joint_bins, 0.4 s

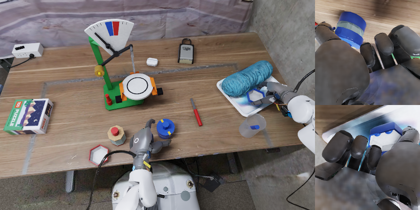R joints -78 -53 16 -98 -26 -14 26, 498 -526 54, 14 16 -98, -77 63 -1, 72, tips -54 -124 238, -53 -214 237, -14 -136 142, 7 -136 145, 23 -142 130. L joints 67 26 58 -128 33 57 26, 383 -52 51, 35 -57 -74, 85 52 0, 92, tips -48 114 231, -50 222 232, -12 139 144, 10 141 147, 28 145 133. Camera 98 -4 788, 50 -7 -86, -13 -99 0

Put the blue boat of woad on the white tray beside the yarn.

131 129 122 136 127 135 122 78 128 128 128 128 128 128 128 128 128 128 128 128 128 128 128 128 128 128 128 128 128 128 253 128 128 128 128 128 128 128 128 128 128 128 128 128 128 128
